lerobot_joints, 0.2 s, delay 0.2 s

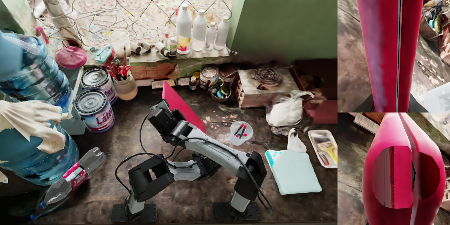R joints 53 99 92 -40 49 -1, 364 41 288, 87 -10 -48, 22 -79 57, 18. L joints -66 106 57 3 -52 -79, 290 -104 116, 89 -8 -45, 22 -79 57, 19. Camera -115 49 984, 57 2 -82, -1 -100 -3
{"right_j1.pos": 52.9, "right_j2.pos": 98.7, "right_j3.pos": 91.7, "right_j4.pos": -40.3, "right_j5.pos": 49.0, "right_j6.pos": -1.3, "right_grip.pos": 19, "left_j1.pos": -66.4, "left_j2.pos": 105.8, "left_j3.pos": 56.8, "left_j4.pos": 2.7, "left_j5.pos": -51.7, "left_j6.pos": -79.3, "left_grip.pos": 19}

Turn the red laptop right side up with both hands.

{"right_j1.pos": 51.7, "right_j2.pos": 99.7, "right_j3.pos": 89.9, "right_j4.pos": -41.9, "right_j5.pos": 54.2, "right_j6.pos": -2.0, "right_grip.pos": 0, "left_j1.pos": -67.7, "left_j2.pos": 105.7, "left_j3.pos": 59.4, "left_j4.pos": 5.3, "left_j5.pos": -46.4, "left_j6.pos": -79.3, "left_grip.pos": 51}
